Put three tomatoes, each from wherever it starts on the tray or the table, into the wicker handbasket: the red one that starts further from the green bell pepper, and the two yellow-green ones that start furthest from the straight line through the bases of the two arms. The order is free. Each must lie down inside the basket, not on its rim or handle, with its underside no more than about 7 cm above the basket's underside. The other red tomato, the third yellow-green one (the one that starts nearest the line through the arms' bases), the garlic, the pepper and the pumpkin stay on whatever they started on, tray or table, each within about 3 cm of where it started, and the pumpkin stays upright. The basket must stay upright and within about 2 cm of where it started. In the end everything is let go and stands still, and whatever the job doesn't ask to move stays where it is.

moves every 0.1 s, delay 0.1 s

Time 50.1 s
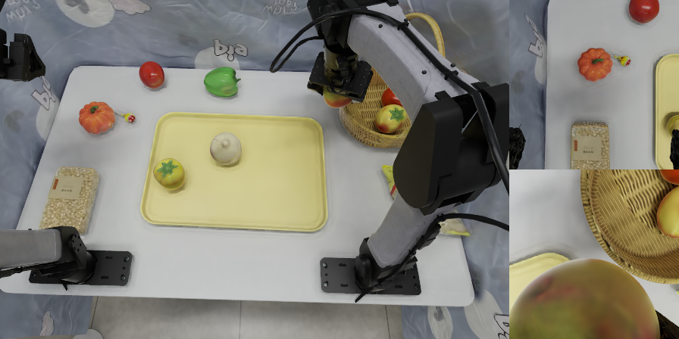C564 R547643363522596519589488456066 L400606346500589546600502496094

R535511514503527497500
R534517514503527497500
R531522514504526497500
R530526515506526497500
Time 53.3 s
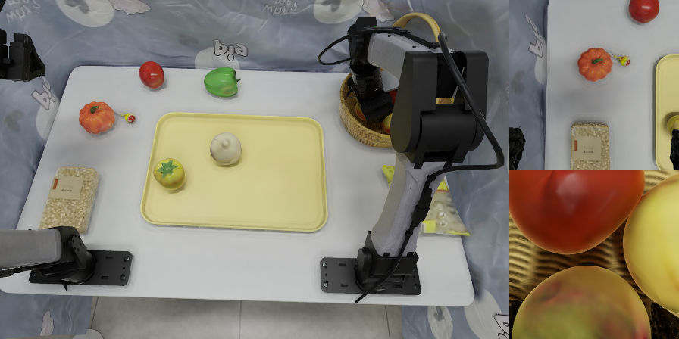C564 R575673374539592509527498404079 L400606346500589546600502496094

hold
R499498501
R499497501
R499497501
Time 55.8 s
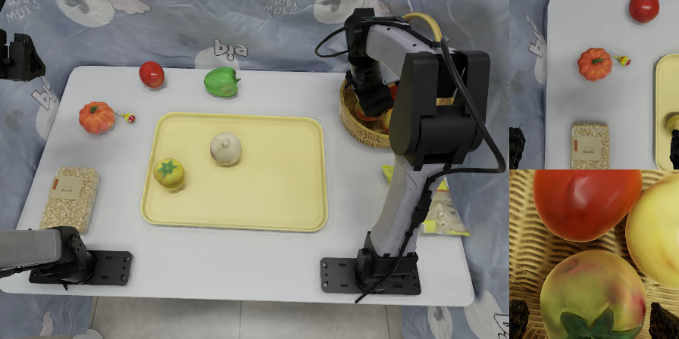C564 R572666375539592510527500404079 L400606346500589546600502496094

R479463488497501499500
R479464488496501499500
R478465488497501499516
R478465488497501499516
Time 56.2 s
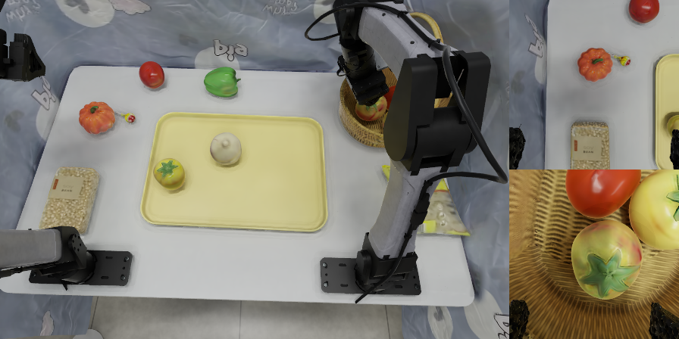C564 R564655375538592512528501404082 L400606346500589546600502496094

R479470487496502498508
R481473487495502498500
R489485488494502498500
R496499487493502497500
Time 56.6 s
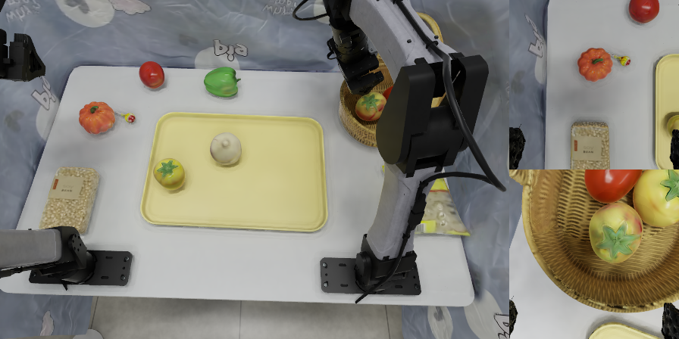C564 R557643376537592515528505404094 L400606346500589546600502496094

R502508488492502497500
R502510491493501497500
R501510493494500497500
R501510494494500497500
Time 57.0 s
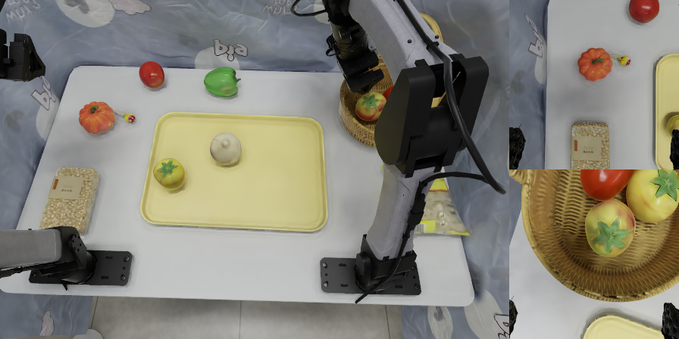C564 R556641374537592513526503404094 L400606346500589546600502496094

R501510495495500497500
R501508496496500497500
R501505498497500498500
R501502498
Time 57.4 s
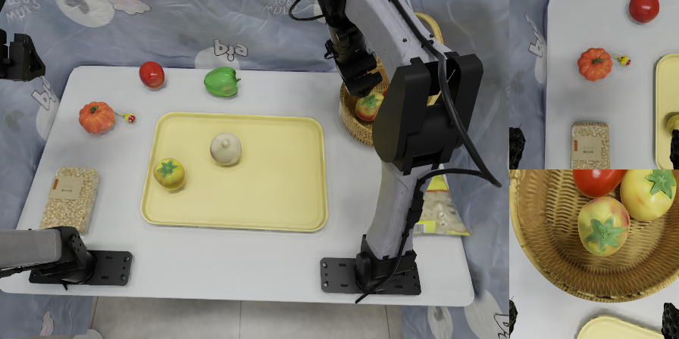C564 R556643373538592510526499404094 L400606346500589546600502496094

hold
hold
hold
hold
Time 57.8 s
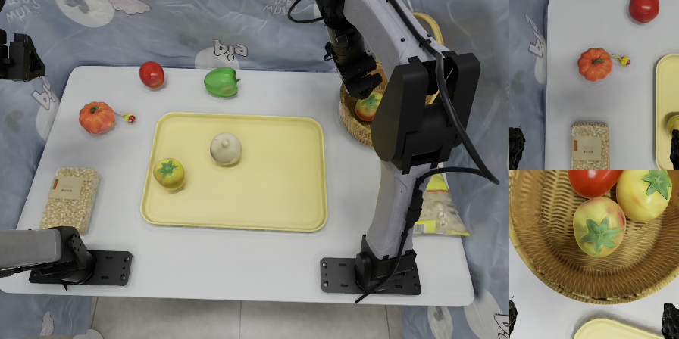C564 R556644372540592508526497404094 L400606346500589546600502496094

hold
hold
hold
hold
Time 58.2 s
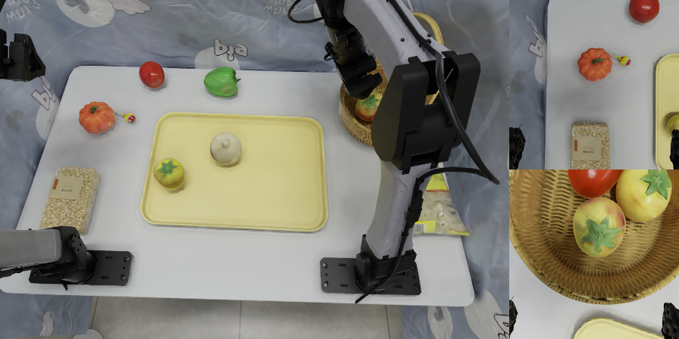C564 R556644372540591508526497404094 L400606346500589546600502496094

hold
hold
hold
hold
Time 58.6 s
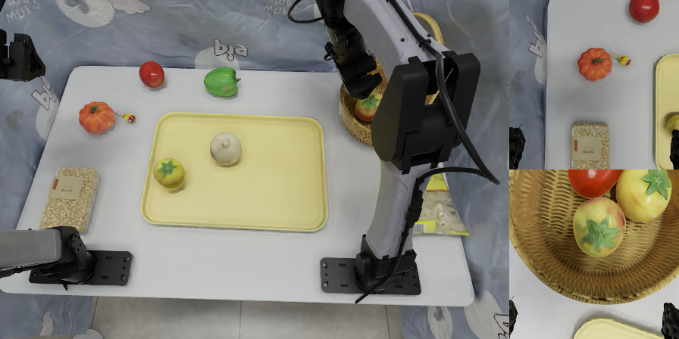C564 R556644372540591508526497404094 L400606346500589546600502496094

hold
hold
hold
hold
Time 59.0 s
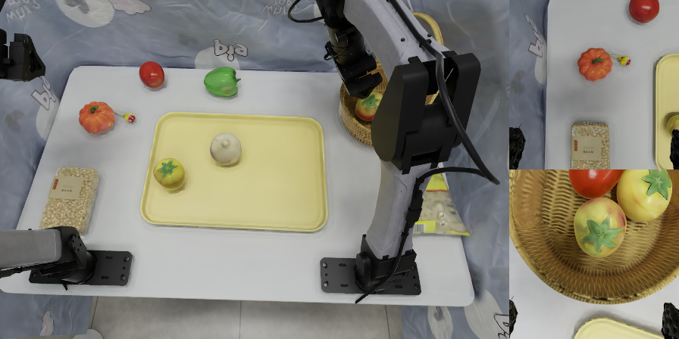C564 R556644372539591508526497404094 L400606346500589546600502496094

done
